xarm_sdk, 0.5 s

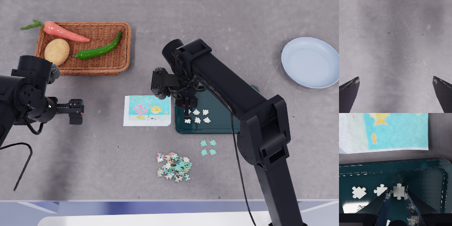R 403 -76 28, 0 0 -100, 100 -9 0, 16. L 312 264 139, 24 0 -97, -1 -100 0, 87. Camera -4 -3 848, 41 -2 -91, -3 -100 1
right.set_servo_cartesian([403.4, -75.9, 28.4, 179.8, 0.1, 84.8])
right.set_gripper_position(158)
left.set_servo_cartesian([311.7, 264.1, 138.7, -179.9, -13.6, -0.7])
left.set_gripper_position(842)

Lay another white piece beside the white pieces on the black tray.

right.set_servo_cartesian([408.6, -79.6, 16.0, 180.4, 0.8, 85.3])
right.set_gripper_position(287)
left.set_servo_cartesian([311.7, 264.1, 138.9, -179.8, -13.6, -0.7])
left.set_gripper_position(850)
